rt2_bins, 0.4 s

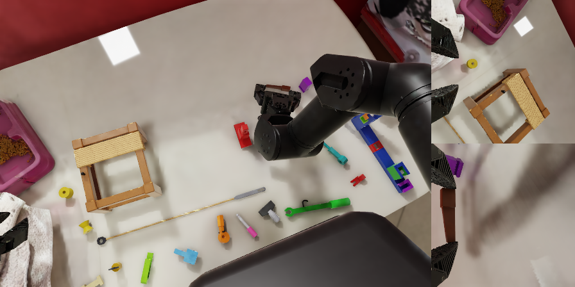R 490 -288 21, 58 -40 -71, 54 84 -3, 74. L 317 430 241, 41 -29 -86, -57 -82 0, 40. Camera 168 29 942, 23 -8 -97, -33 -94 0

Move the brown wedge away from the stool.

0 128 128 119 128 128 128 167 128 128 128 128 128 128 146
